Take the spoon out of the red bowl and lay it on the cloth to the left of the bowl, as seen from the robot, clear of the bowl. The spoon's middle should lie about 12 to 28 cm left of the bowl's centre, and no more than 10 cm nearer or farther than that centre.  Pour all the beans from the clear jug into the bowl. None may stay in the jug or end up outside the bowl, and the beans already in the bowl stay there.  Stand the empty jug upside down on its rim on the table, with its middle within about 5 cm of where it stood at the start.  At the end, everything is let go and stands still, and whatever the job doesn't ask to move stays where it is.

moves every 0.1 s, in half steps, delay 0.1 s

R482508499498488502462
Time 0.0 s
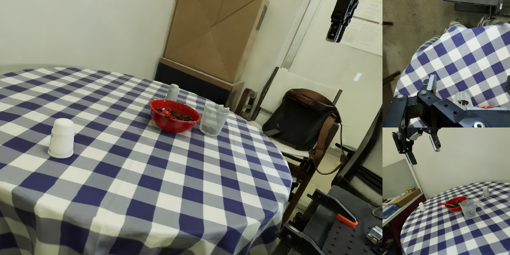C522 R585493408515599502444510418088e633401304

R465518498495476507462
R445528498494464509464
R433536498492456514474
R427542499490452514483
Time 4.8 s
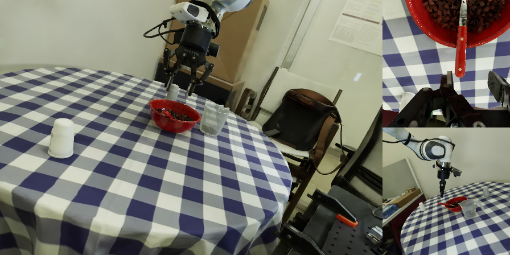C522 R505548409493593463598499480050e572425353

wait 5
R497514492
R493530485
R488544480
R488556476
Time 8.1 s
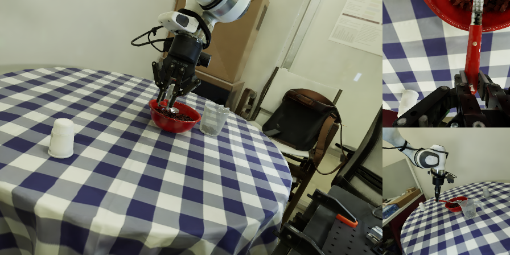C522 R499555399490593464598503480018e570425350

R513446469497502492490
R517470483496502491490
R519484491496502491490
R515488493496502491490
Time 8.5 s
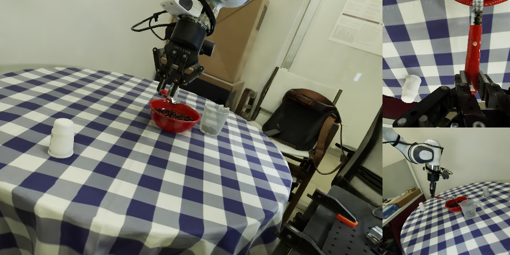C522 R498547394489593465598504480018e574419346

R511486494496500491490
R508484497499500492490
R502486500
R496490503
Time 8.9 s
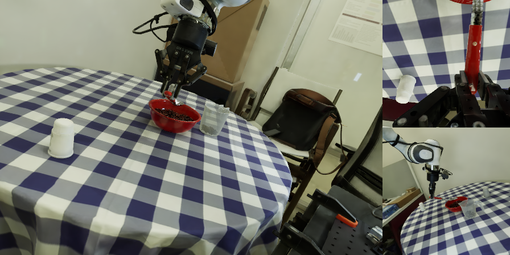C522 R500546393492593464598500479018e574419345

R494494503
R494500503
R496504503
R496506501
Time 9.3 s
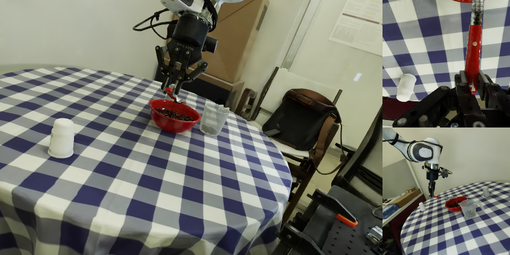C522 R500545393493593464598500479018e575418345

R498506500
R498506500
R498506500
R498506500
R496504501
R496504503
R496502503
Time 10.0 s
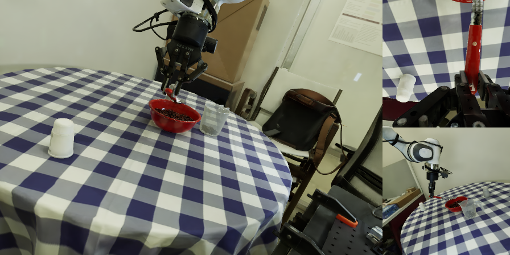C522 R500545393493593463598499479018e574418345

hold
hold
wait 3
R482502489506500499490
R464504478514500498490
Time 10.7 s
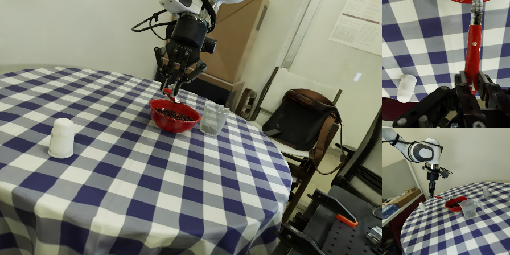C522 R500545393493593464598499479018e574419345

R439510466522502496490
R423514457530502495490
R432514461528502495490
R432522461530502495490
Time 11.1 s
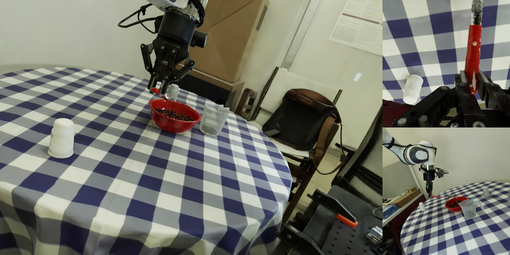C522 R493546389495595470598499480018e572419343

R433528465530502497490
R434532469530502497490
R434546471530502497490
R434558473528502497490
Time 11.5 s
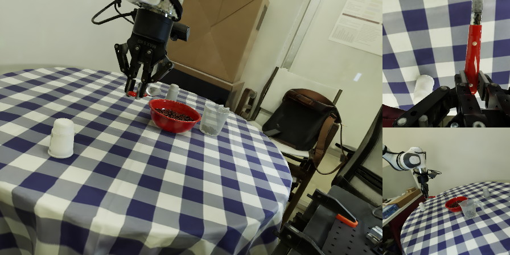C522 R481549381498599485598499481018e566421337

R442564480526504497490
R456578492520504496490
R470584503516504497490
R480584512512502500490
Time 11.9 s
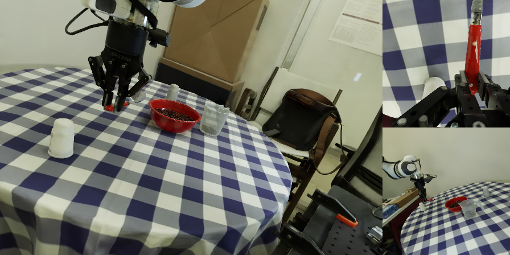C522 R474558375500600495598499480018e560426333

R487562517508502501490
R491552516506502501490
R490540512507502503490
R490536510507502503490
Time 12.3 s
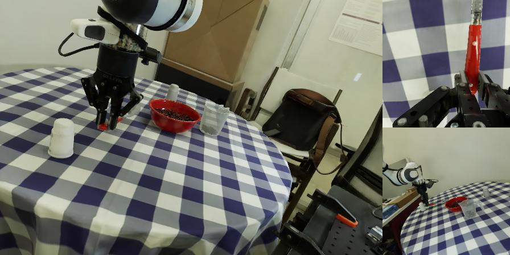C522 R473569376501600497598498480018e554432334

R491534508505502503490
R491530506
R491520504
R491518504
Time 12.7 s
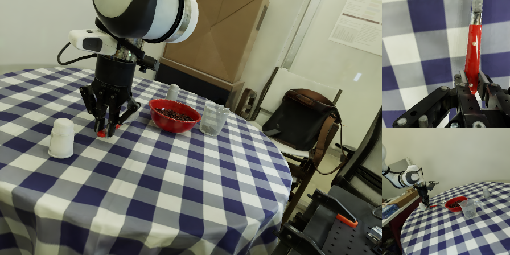C522 R472573376501600498598498480018e553435334

R492516503
R492520503
R494522503
R494518503
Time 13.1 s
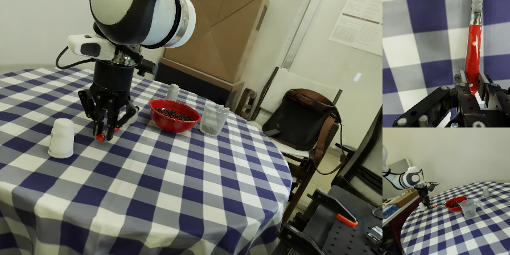C522 R472575376502600499598498481018e551436335

R494512503503504504522
R492506503503504504522
R492502503503504504522
R494502503503502504514
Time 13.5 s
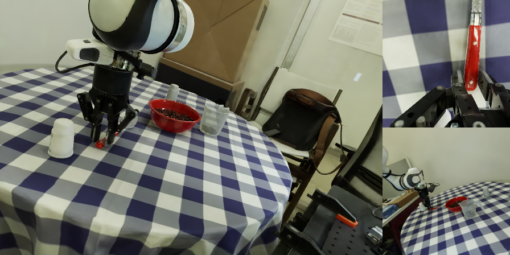C522 R472577376502600499598498480030e551438335

R494502503503502504505
R498504502
hold
hold
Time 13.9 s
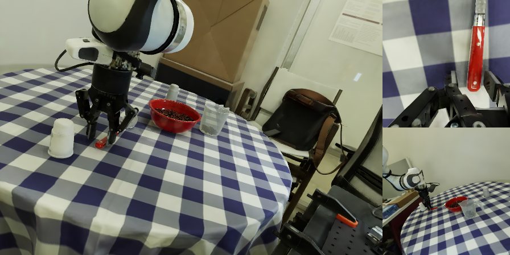C522 R471577377500600500598500479040e551438335

hold
R504498497
R504498497
R504498497
R504498499
R504498499
R504498499
R502496500
R502496500
R502496500
R502496500
R502496500
R502496500
R502496500
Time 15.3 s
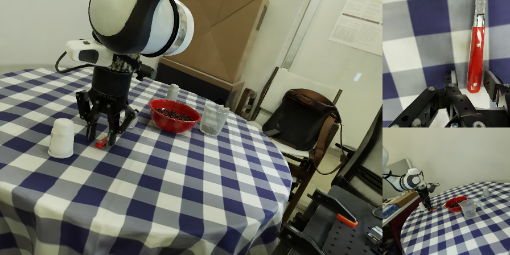C522 R471578377500600500598500479040e550438335

hold
hold
hold
hold
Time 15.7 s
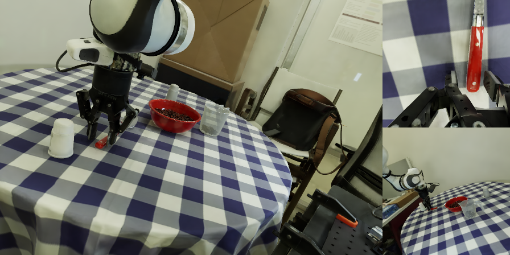C522 R471578377500600500598500479040e551438335

hold
R500474500
R500448502
R505408505498502500500
R513376506
R531360517492504499540
R548356528488506500540
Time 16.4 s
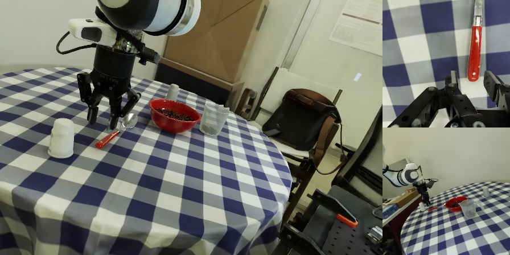C522 R470566378498600501598502479041e555431334

R567386543484508501540
R579420553482508503537
R581448555479508506528
R578468549475508507519
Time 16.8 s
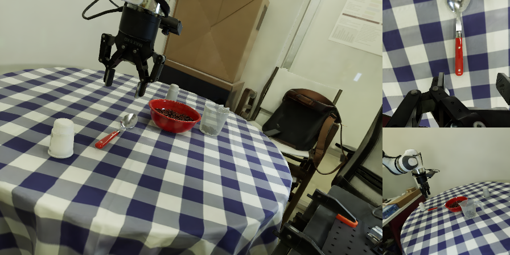C522 R478549386496600497597503474073e565421336

R573476546473508509511
R567476547474508511500
R543482527479506510500
R542482529479506510500
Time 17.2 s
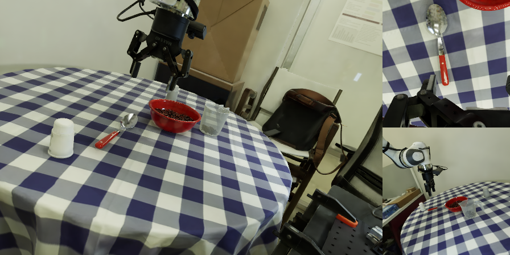C522 R490546396493599488595503468088e572418341

R544484531479506510500
R552482539476506512500
R538484532481504509500
R541484537480504512500
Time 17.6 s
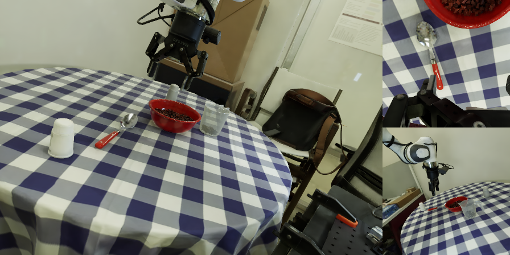C522 R498544402489598482593503463088e576417344

R541484537478506512500
R547484544476506514500
R531486537482504513500
R532486545480506514500
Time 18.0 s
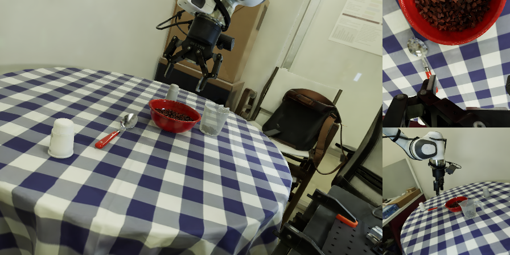C522 R507544409486596475591503459088e580416348

R531486547480506514500
R537486556477506516500
R523488549482504513500
R526494556482506515500
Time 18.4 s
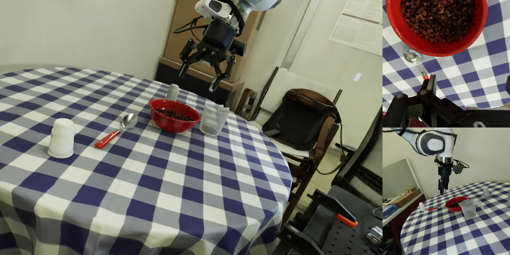C522 R516542415481593469589503454088e583417352

R527498560480506516500
R534500567479506516500
R522502557482504513500
R525504562482504515500
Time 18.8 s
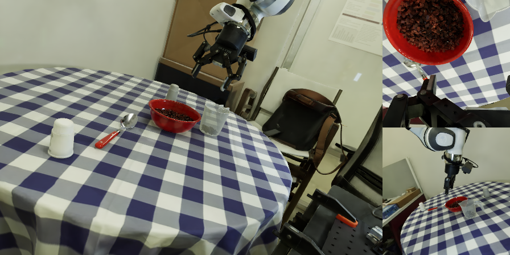C522 R522541421477590464587503450088e586418356

R528504564480506516500
R535504573479506518500
R523504561482504515500
R526508566482506515500
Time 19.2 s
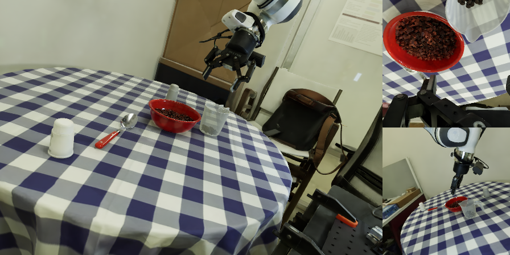C522 R532541429471586458584502445088e589422362

R529510568482506515500
R534510575481506518500
R522510563485504517500
R526516566485504517500
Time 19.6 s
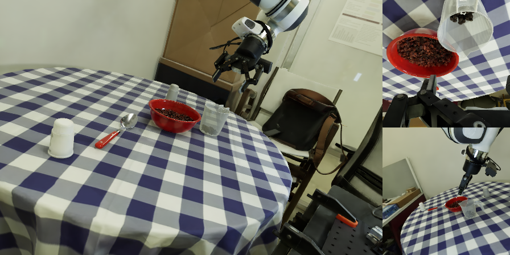C522 R540542437466582454581500441088e592426369

R526520566485504517500
R529520568483504517500
R524518563485504517500
R517522558487502517500
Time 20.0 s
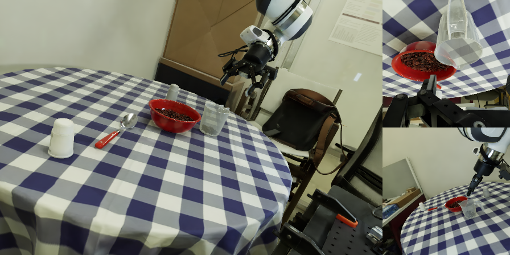C522 R547544444462578450578498437088e595433376

R509524549491502516500
R499524541493500516500
R496522535493498516500
R493518530493498516500
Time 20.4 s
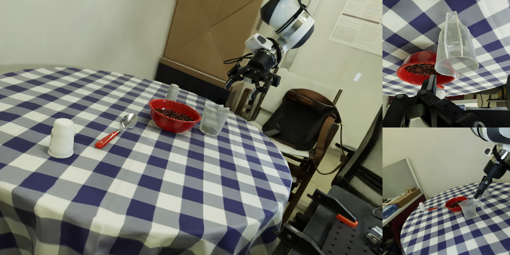C522 R552547449458575448576497435088e597439381

R493514528494498513500
R492512526494498513500
R490510524494498513500
R490510524495500515500
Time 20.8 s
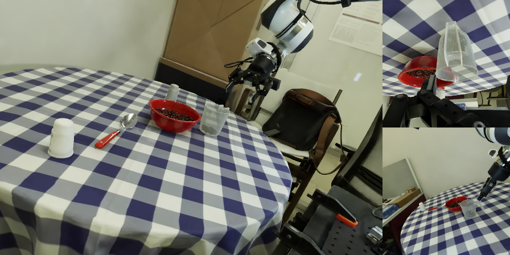C522 R554549451458573447576496435088e598443384

R488508523496500513500
R487506517496500513500
R484502513496498513500
R481500509496498513500
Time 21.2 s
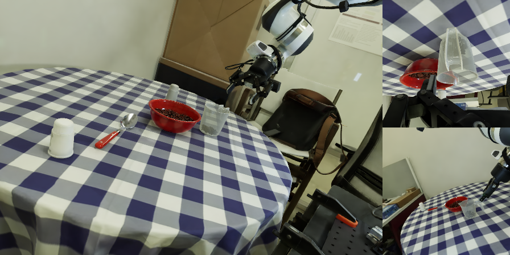C522 R555551453457572447575497434088e599446385

R481500509498498513500
R481500509498498513500
R486502511498498511500
R492500510499498506500
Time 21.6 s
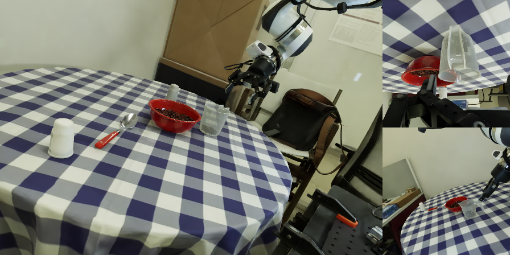C522 R553551453454570446575498434088e599447386

R496500509
R497498507
R498496502
hold
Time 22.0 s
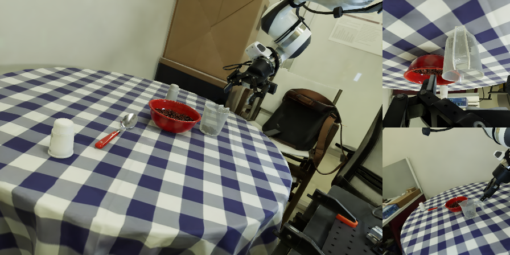C522 R553551454453569445576500435088e599450387

hold
R501500496
R501500496
R501500496
R501500496
R501500496
R501500496
R501500496
R501500496
R501500496
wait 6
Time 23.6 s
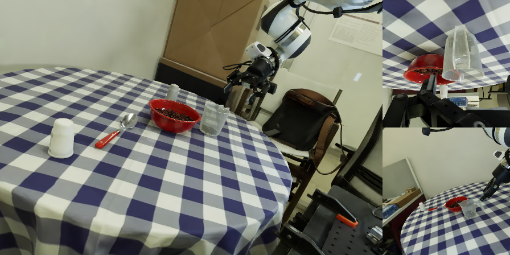C522 R552551454453569445576499435088e599450387

hold
hold
hold
R502504502
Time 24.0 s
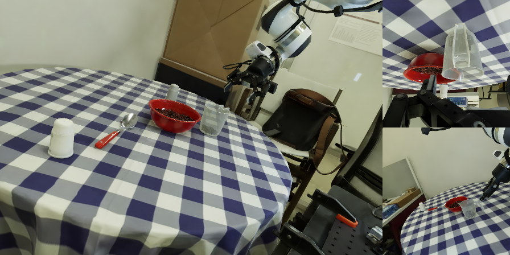C522 R552550454453569445576499435088e599450387

R502504502
R503502504
R495524497498500502500
R490546492495500505500
R485568484492500510500
R478584482490500512500
R479582485485504519500
R481572493480508526500
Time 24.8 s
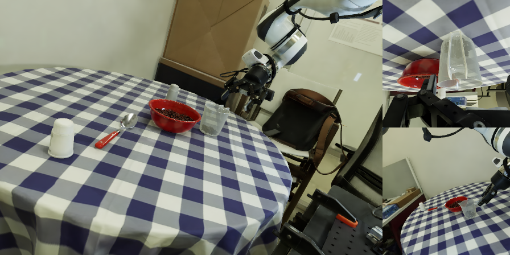C522 R551558450453566442576497435088e599453388

R489552504475514533462
R496534511472516538462
R499518514474514537464
R499510516477512533474
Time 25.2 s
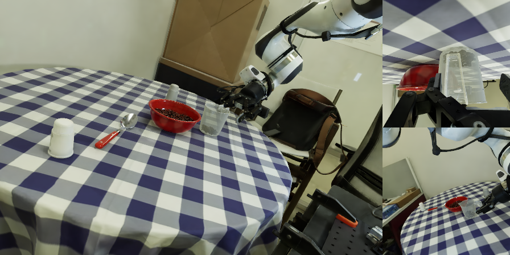C522 R550567447444555438572496431072e602462392

R495502517486508525460
R493498516491504518460
R490494514494502513460
R490490512496500511461
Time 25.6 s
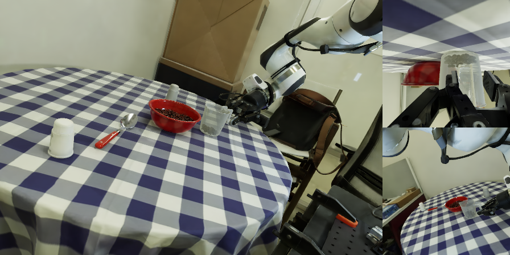C522 R551569447437546438569498428039e607469394

R492490512496500509471
R494492509496500509479
R496494511495502507479
R499494514499502506479
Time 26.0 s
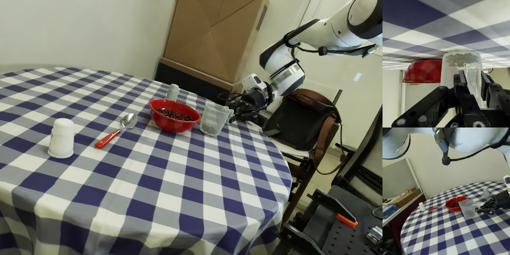C522 R550568447436544436570498429021e607471394

R501492514
R500492512
R497492507
R496496501
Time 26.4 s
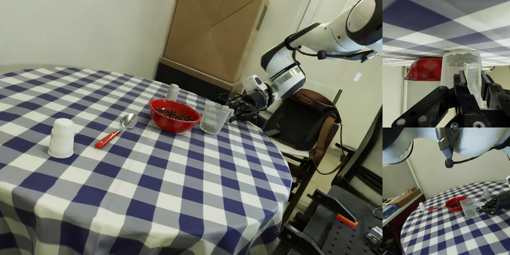C522 R550568449434542437569500428021e608474394

R497482496
R499468494
R501444496
R501422496
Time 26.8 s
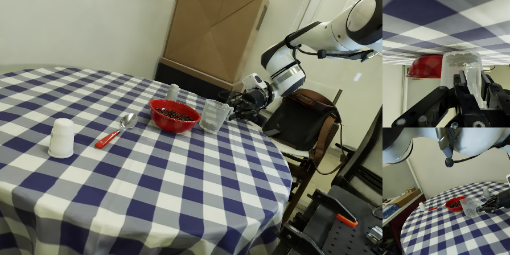C522 R550567449434542437569500428021e608474394

R503410493
R504408489
R505434483
R506460479
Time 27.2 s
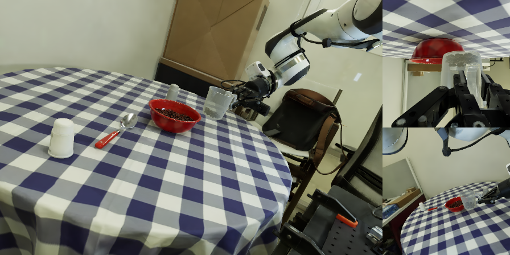C522 R549556451435542437570501428021e608468394

R506482477
R506494477
R506498479
R507496482
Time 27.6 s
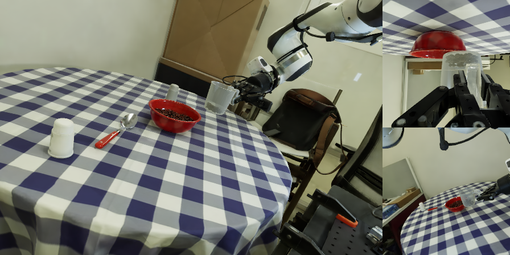C522 R549552451435542437570501428021e608464393

R505496485
R505500485
R506508487
R504514489
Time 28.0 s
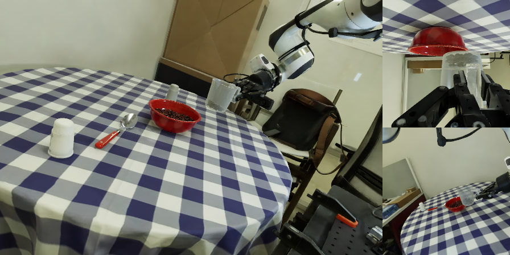C522 R549549450435542437569500428021e608462392

R503516493
R504512497
R502506502
R501502504
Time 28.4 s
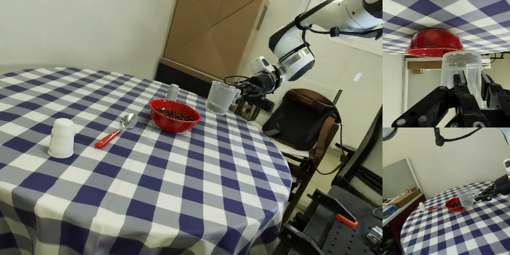C522 R550551448434542437569500428021e608460392

R501500504
R501500504
hold
hold
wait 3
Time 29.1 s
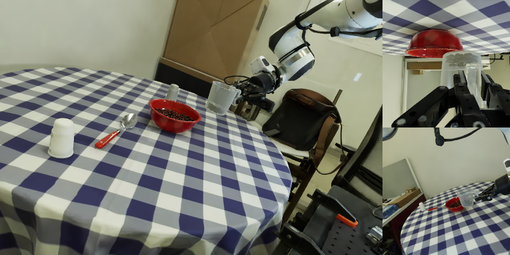C522 R550551449435542437569500428021e608460392

hold
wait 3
R501500494491504494490
R504496489485508486490
R504490479474514478490
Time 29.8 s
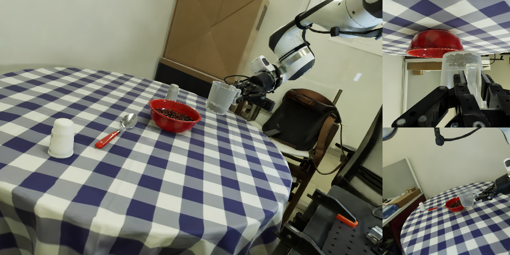C522 R550551449435543437569499428021e608460392

R505484469466520471490
R498478458462524468490
R493470448457526467490
R482466444458528469490
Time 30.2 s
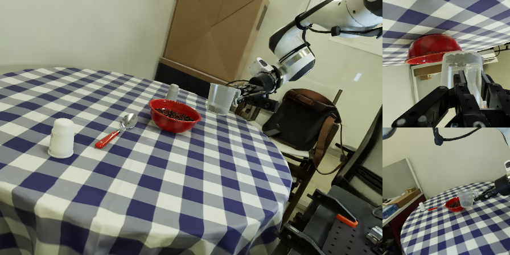C522 R551551446435542436562480424021e608459391

R473468442456530469490
R467472439456532469490
R463478440456534469490
R458482438456534469490
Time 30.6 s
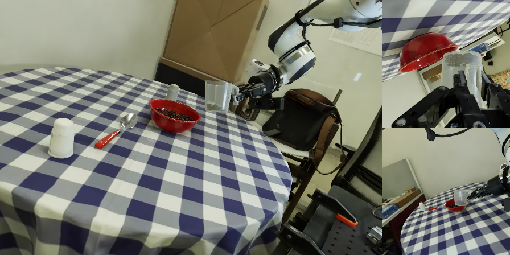C522 R548548441435539435551458425021e606454390

R456482439456532469490
R453484439454532470490
R451484442454532470490
R449486444452530470490
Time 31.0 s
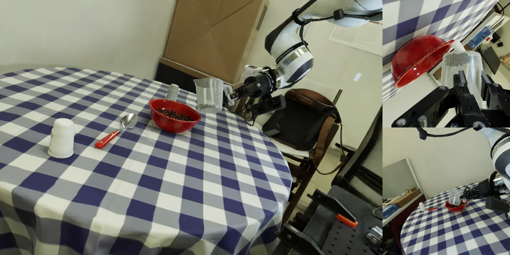C522 R541547432432534435532434432021e603448387

R450488446452530470490
R450490450452530470490
R451492454452528470490
R454492458452528470490
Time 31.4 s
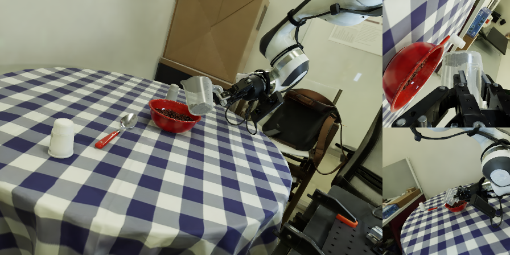C522 R533547425430528435515416447021e600446385

R456492461450526470490
R459494467450526472490
R462496472448524473490
R468492479448522473490
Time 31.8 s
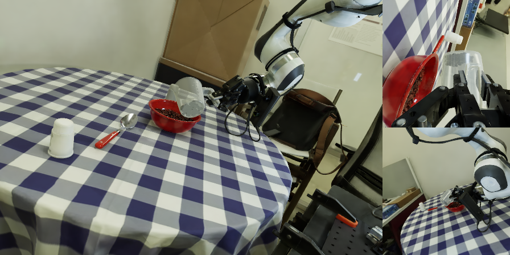C522 R527548419427523435499405468021e598446385

R471492485446520471490
R478484492446520473490
R481476495444518473490
R486472499442516474490
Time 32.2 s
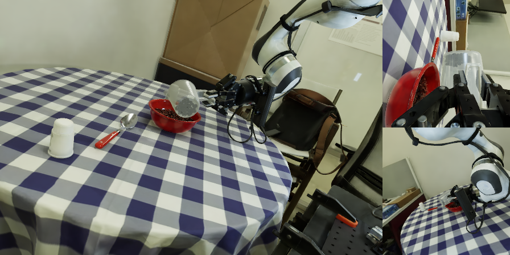C522 R524548418425518436484402491021e597446385

R486470501442514474490
R487472506443512476490
R488476510443512476490
R487478517442510474490
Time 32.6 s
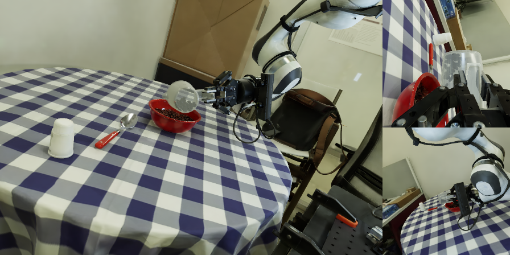C522 R523545417424513436470406516021e597446385

R487480521442510474490
R487482527442508474490
R485484529442508474490
R484486533442508474490
